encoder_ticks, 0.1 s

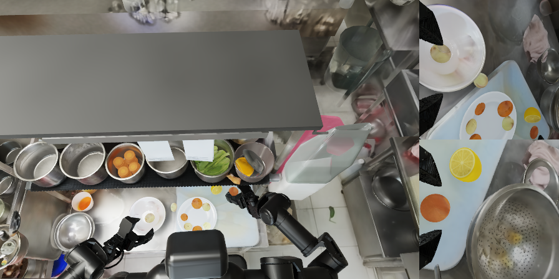R joints -9 -49 32 -117 -63 50 -26, 419 -179 67, 54 25 -81, 42 -91 0, 65. L joints 75 62 32 -147 48 30 5, 253 243 138, 52 -37 -77, -58 -82 0, 71. Camera 41 -37 1411, 45 -2 -90, -3 -100 0
1950,1493,2412,713,1330,2617,1757,65,2898,2751,2411,378,2596,2395,2109,71

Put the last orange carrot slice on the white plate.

1950,1493,2411,714,1330,2616,1758,66,2903,2750,2415,376,2596,2394,2108,72
